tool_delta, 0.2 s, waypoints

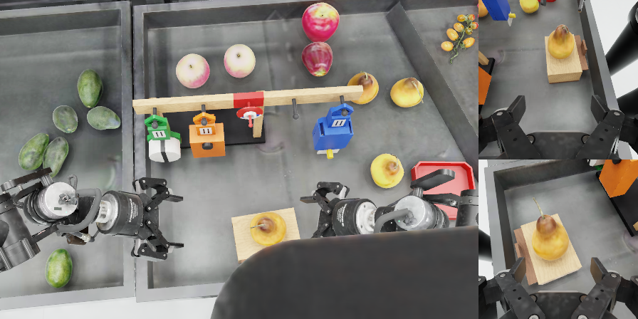R 119 903 181, -62 77 13, 21 0 98, 87. L -113 877 175, 67 74 4, 5 0 -100, 87. Camera 1053, 0 94 33, 100 0 0

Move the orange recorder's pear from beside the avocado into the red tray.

R501493508501500500501 L495500493500499500501
